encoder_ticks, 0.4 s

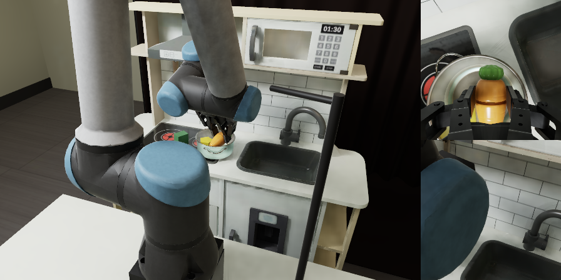R joints -188 -84 146 -171 -94 10, 421 59 61, 33 -11 -94, -33 -94 -1, 36. Camera -379 -203 520, 82 30 -49, 35 -94 1
-94,1088,3707,98,983,2167,36

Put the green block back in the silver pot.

-93,1092,3707,98,980,2167,50
